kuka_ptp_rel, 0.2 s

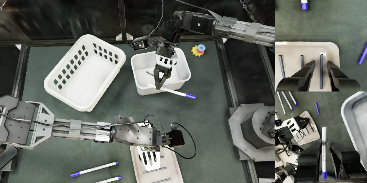R joints -39 11 11 34 77 -29, 139 -113 157, -51 27 -82, 77 -28 -57, 8. L joints -6 46 -27 1 72 -14, -41 -58 17, 0 -2 -100, 99 17 0, 21. Camera -154 -27 796, 40 -2 -92, -5 -100 1

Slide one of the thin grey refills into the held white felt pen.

R: GRIP(0.0)
L: PTP_REL {A1 -0.08, A2 -0.15, A3 0.16, A4 0.10, A5 -0.33, A6 -0.01}
L: GRIP(21.8)
